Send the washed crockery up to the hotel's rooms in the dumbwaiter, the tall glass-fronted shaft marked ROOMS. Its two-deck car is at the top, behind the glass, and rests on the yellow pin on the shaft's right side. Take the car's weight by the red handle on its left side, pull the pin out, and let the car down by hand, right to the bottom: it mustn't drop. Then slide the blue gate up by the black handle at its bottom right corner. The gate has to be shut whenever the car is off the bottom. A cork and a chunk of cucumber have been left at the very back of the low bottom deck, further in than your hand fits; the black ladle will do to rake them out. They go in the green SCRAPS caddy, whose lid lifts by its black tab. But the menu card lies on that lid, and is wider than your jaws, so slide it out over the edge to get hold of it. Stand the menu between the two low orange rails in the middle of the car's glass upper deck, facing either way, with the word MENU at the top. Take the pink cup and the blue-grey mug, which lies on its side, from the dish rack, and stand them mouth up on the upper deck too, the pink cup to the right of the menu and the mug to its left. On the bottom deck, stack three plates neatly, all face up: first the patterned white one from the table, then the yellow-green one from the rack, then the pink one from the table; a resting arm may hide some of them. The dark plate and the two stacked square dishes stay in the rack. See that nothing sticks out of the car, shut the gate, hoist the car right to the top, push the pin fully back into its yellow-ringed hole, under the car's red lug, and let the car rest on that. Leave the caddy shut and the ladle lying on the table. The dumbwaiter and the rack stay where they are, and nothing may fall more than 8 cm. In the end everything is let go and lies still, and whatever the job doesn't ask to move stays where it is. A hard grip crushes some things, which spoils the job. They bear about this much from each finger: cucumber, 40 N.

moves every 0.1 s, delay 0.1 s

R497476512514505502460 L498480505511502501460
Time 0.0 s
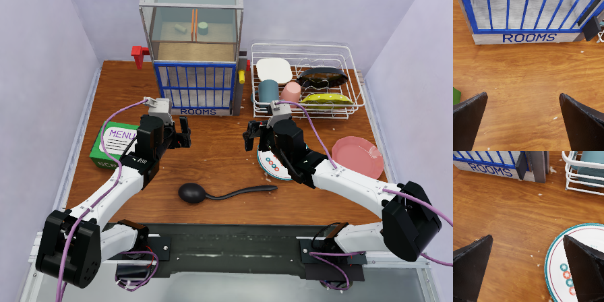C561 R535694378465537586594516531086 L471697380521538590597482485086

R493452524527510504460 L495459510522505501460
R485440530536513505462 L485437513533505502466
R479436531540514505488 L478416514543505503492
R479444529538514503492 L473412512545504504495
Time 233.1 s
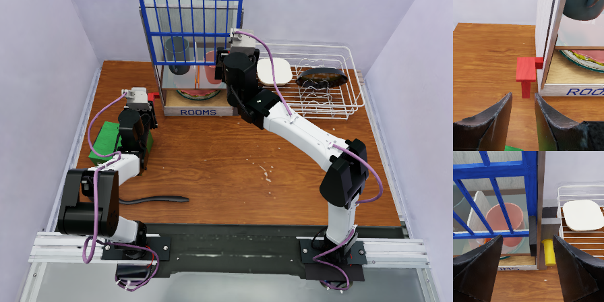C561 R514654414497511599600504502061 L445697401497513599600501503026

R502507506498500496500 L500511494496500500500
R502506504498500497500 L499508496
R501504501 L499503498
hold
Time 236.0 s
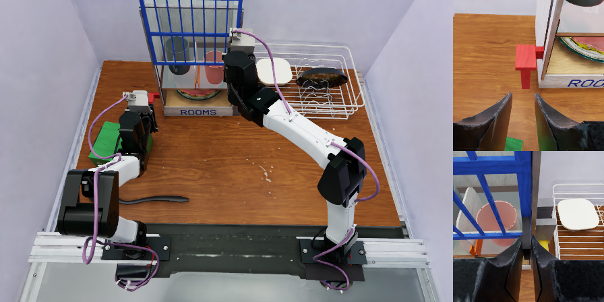C561 R516656416500513599600499501008 L445700399497517599600501503026

R499539498
R500544498
R501546498
R501540498
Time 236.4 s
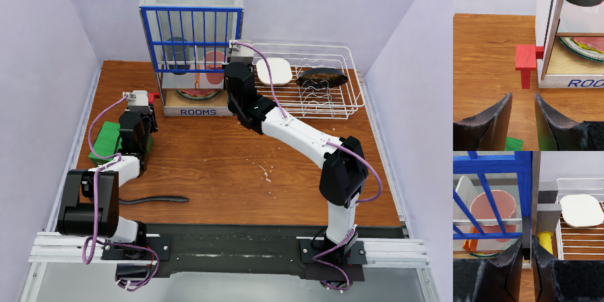C561 R516665416499512599600500501008 L445700399497517599600501503026

R502545497
R501549497
R502546497
R502553496497502500493
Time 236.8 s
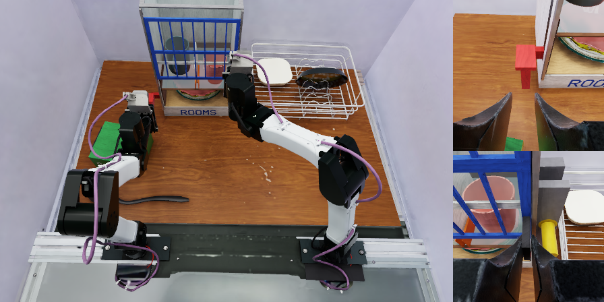C561 R516674416497511599600500503008 L445700399497517599600501503026

R503558496497502500493
R503553496497502500493
R503559495497502500493
R504561494496502500493
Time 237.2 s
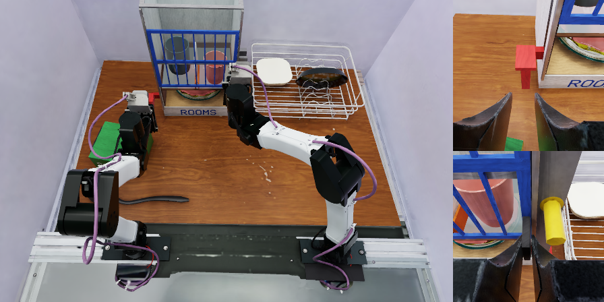C561 R516681416496510599600500504008 L445700399497517599600501503026

R504554494496502500493
R504559494496502499493
R504562493496502499493
R505556493496502499493
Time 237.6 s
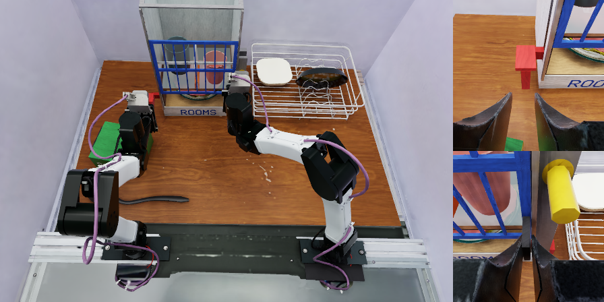C561 R516692416496510599600501504008 L445700399497517599600501503026

R505561492496502499493
R505563492496502499493
R506555492496502499493
R506560491496502499493
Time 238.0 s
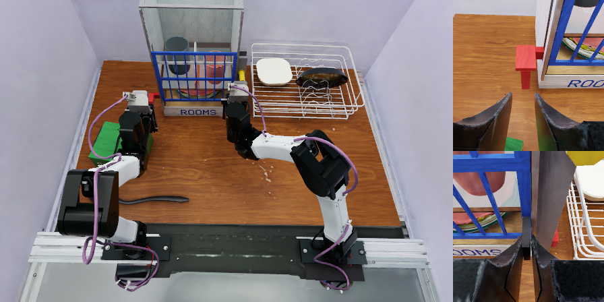C561 R516701416496510599600501504008 L445700399497517599600501503026

R506562491496502499493
R507555490496502499493
R507551490496502500493
R507544490496502499493
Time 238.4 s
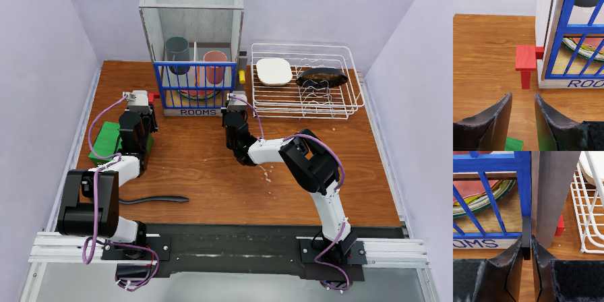C561 R516712416497509600600501503008 L445700399497517599600501503026

R507539490495502499493
R507539490495501499493
R505528492494501499493
R503518495493501499493
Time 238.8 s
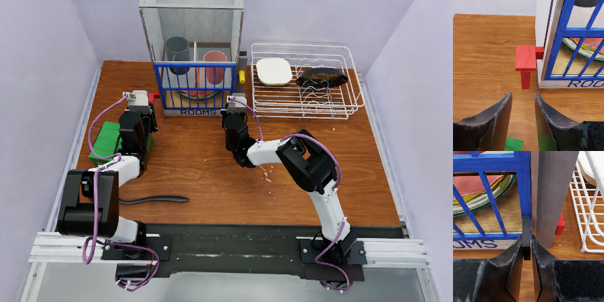C561 R516712416498507600600501502008 L445700399497517599600501503026

R500508498493501499493
R498497500493501499493
R499498500493501499493
R499498500495500500493
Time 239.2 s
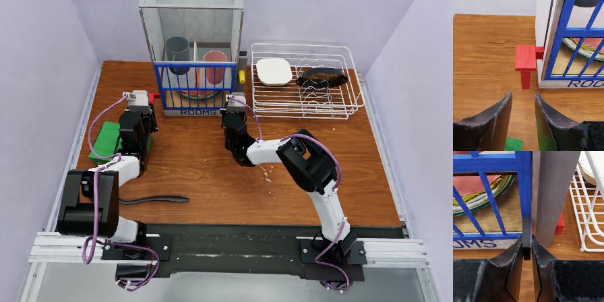C561 R516712416499510600600500501008 L445700399497517599600501503026

R499498499497499501493
R498498499
R498498498
R498498498
R498498498
R498498499
R498498498498499501540 L499500503500500500514
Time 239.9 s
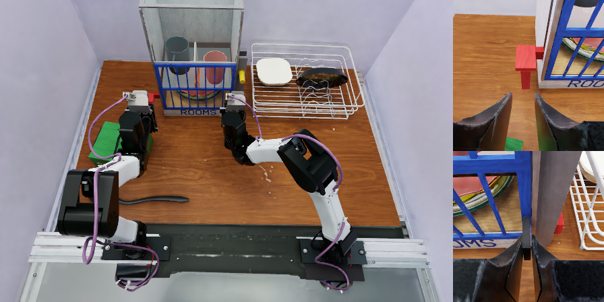C561 R516712416500511599600499501008 L445700399497517599600501503026

R498498498498499501540 L499500506501500500514
R499497499498499500537 L500499506501500500510
R501493500501501501505 L500500505
R502489501 L500501505
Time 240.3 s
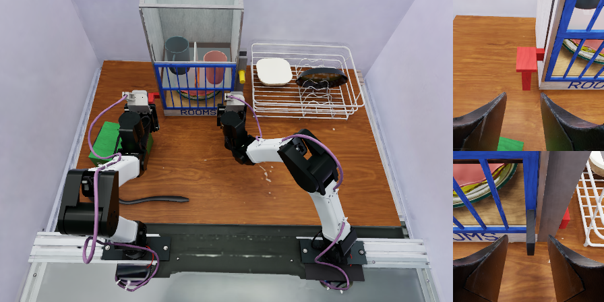C561 R515714415497516599600499504049 L444699400497516599600501503040

R501488501503502501500 L500501504
R502490502503502501500 L500501504
R502493502502502501500 L500502504
R505495492502503500500 L500501504
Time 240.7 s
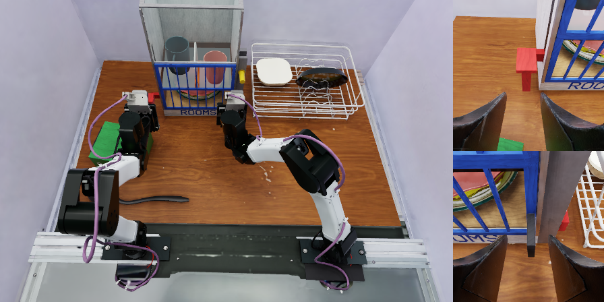C561 R515712415497515599600500503049 L444699400497516599600501503040

R507496481503504500500 L500499504
R509492464502502498500 L501497507
R509492448500499494500 L501498511503500500500
R512469458501498494500 L501503516
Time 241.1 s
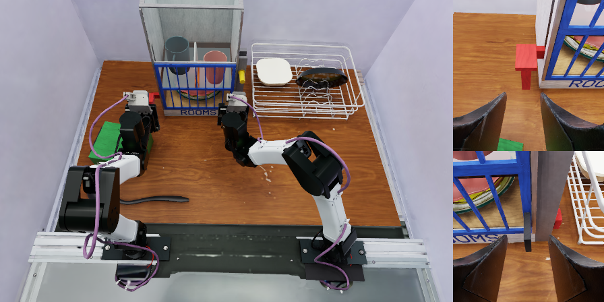C561 R516708410498513599600501501049 L445701401497517599600501503040

R516444476505499495500 L500508518
R519427493507500497500 L500507519
R522426499507500496500 L500503519502500500500
R519451514504501494500 L500499518
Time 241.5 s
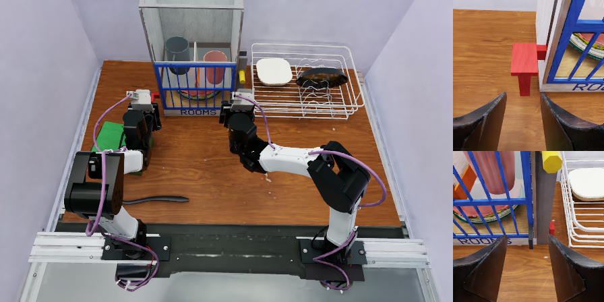C561 R519681401496501600600506504049 L445706406497518598600501503040

R512472528501501493500 L499499517
R505497537498500492500 L499501515
R500518539495499491500 L499504514
R495533535493498490500 L500503512
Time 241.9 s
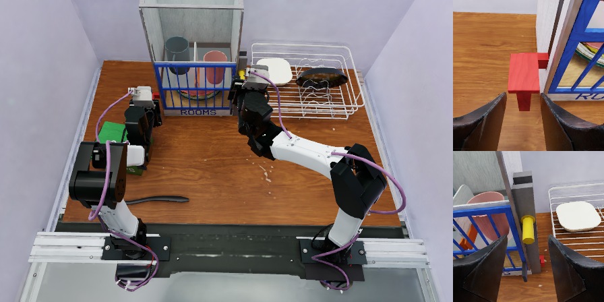C561 R524663410501492600599510500049 L445708411497517598600501503040

R492541531492498489500 L500501511
R492539520492497490500 L500498507
R493533513494497491500 L500496504
R494530508494497492500 L500495502
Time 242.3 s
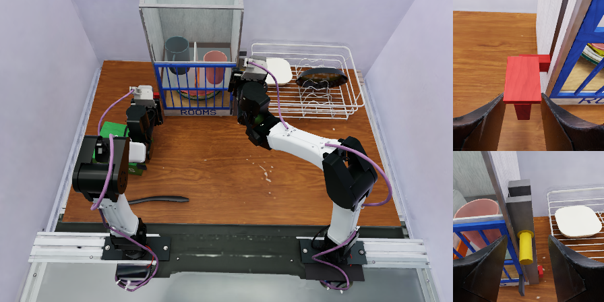C561 R524666415501494600600507500049 L445710413497517598600500503040

R494529507494498492500 L500495502
R495529507494498493500 L500496502
R495529507495498493500 L500496502
R496528506495498493500 L500497502
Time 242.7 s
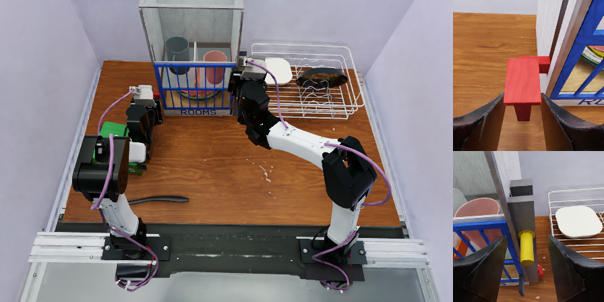C561 R523668416499496600600505501049 L445709413497516599600500503040

R498522504496499495500 L500498501
R500511502498499497500
hold
R501498499
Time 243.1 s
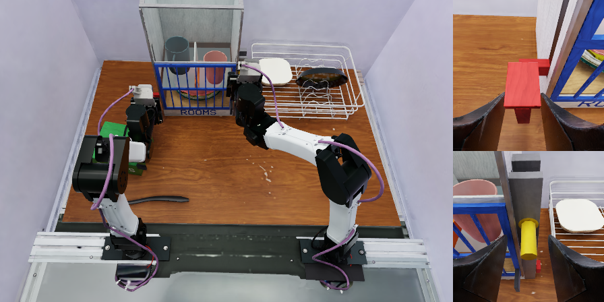C561 R522674417498500600600500502049 L445708413497516599600500503040

R501499499
R501498499
R501498499
R501499499
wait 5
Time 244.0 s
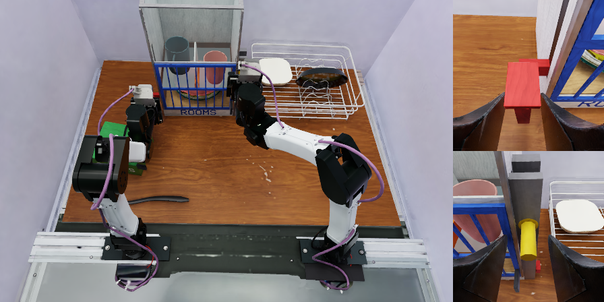C561 R522674418498500600600500502049 L445708413497516599600500503040

hold
R500498499
R500498499
R500498499
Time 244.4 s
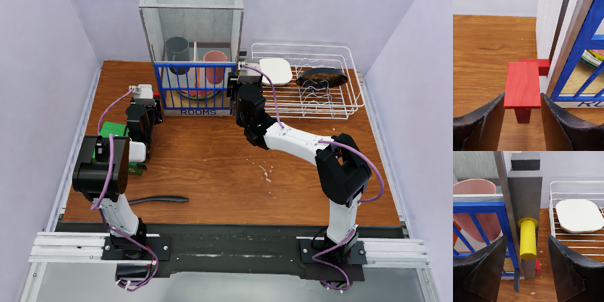C561 R522674417498500600600500502049 L445708413497516599600500503040

R500498499
R500498499
R500498499
R500498499500500500460 L500501498499500500492
R500497500500500500460 L500502497499500500492
R500497500500500500462 L500502497499500500494
R499497500500500500485 L500502497
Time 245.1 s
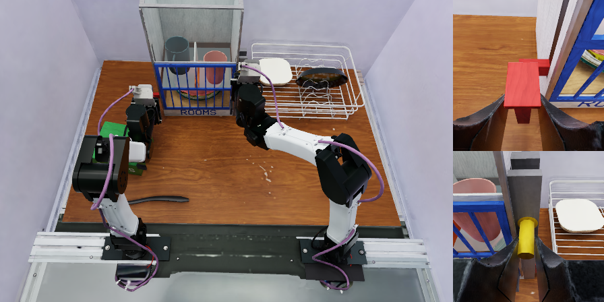C561 R522674417498500600600500502016 L445708413497516599600500503032

R499497500500500500486 L500502497
R499497499500500500486 L500503497
R499497500 L500503497
R499497500 L500503497
R500498500 L500502497
R500497500 L500502497
R500498500 L499502497
L500502497
R500498497 L500502498
R500498495
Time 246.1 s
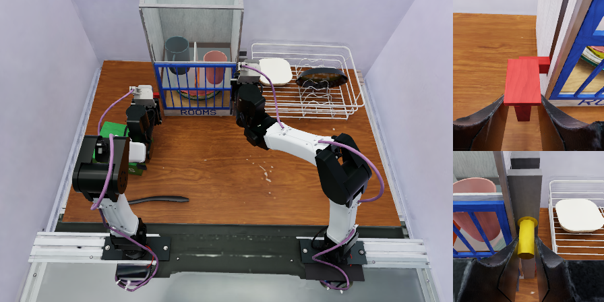C561 R522674417498500600600500502015 L445709413497516599600500503032

R501499489
R502499486
R502500485
R502500485
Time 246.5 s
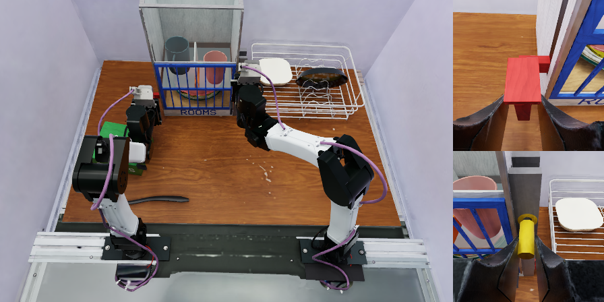C561 R522674415497501600600499503015 L445709413497516599600500503032

R502500486
R502500486
R502500487
R502500490501502502490
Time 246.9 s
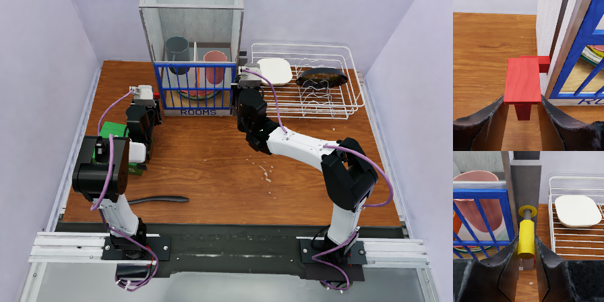C561 R523674412497501600600498503015 L445709413497517599600500503032

R502500491502502502490
R502500490502502502490
R502501491
R502500494502501502490
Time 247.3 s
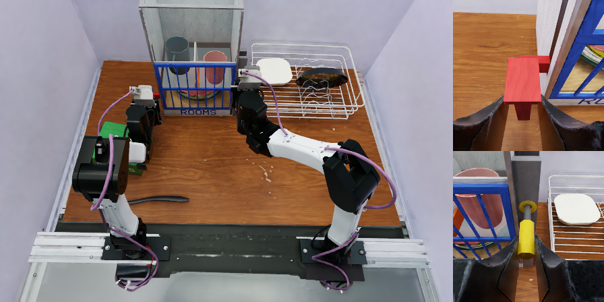C561 R523674410497501600600498503015 L445709413497517599600500503032

R502500496502501502490
R501500497502501502490
R502500497502501502490
R501500497502501502490
R501500498
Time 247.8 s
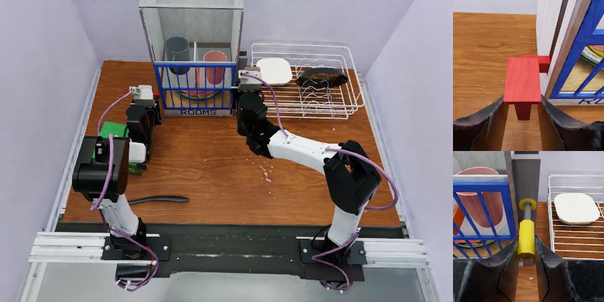C561 R523674409497501600600499503015 L445709413497517599600500503032

hold
hold
hold
hold
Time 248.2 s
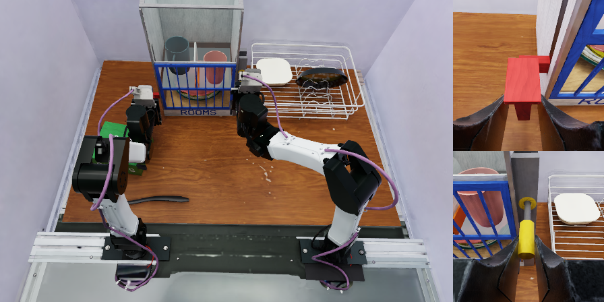C561 R523674409497500600600500503015 L445709413497517599600500503032

hold
hold
L500500500500500500468
L500500500500500500468
L500500500500500500480
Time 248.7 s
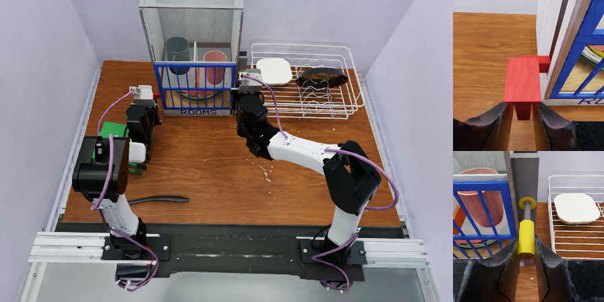C561 R523674409498500600600500502015 L445709413498517599600500502016

L499500500500499501489
L498500500500499501489
L498500500500499501489
L498500500
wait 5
L498494501
L498489502
L498483503
L498478503
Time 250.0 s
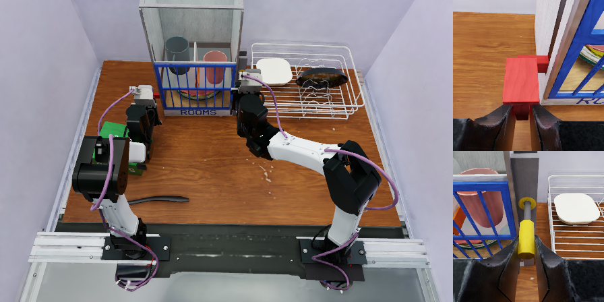C561 R523674409498500600600500502015 L445709413498517598600500502012

L499478503
L498478503503499500490
L498478504505499500490
L498477504505499500490
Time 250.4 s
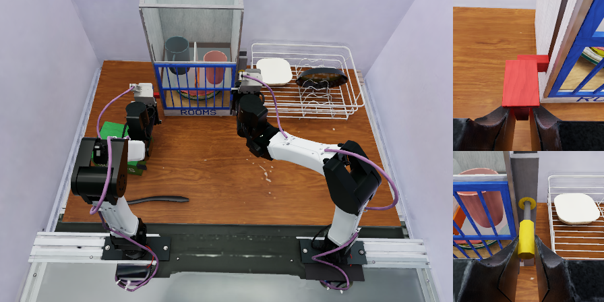C561 R523674409498500600600500502015 L445709413498521598600500502012

L499477504506499500490
L499477505506499500490
L498476505506499500490
L498476505506499500490
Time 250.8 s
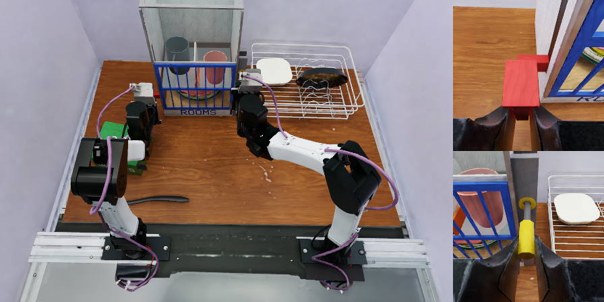C561 R523674409498500600600500502015 L445709413498522598600500502012

L498475505506499500490
L499475506506499500490
L498475506506499500490
L498474506506499500490
L498474507507499500490
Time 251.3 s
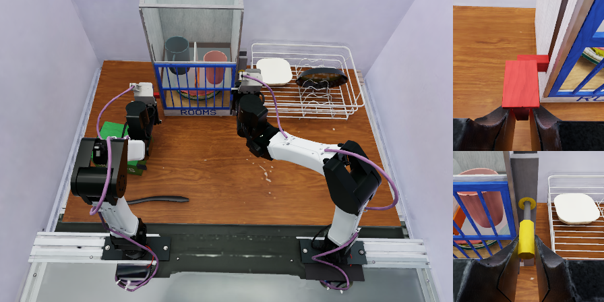C561 R523674409498500600600500502016 L445709413498522597600500502012

L498474507507499500490
L498473507507499500490
L498473507507499500490
L499469507507499500490
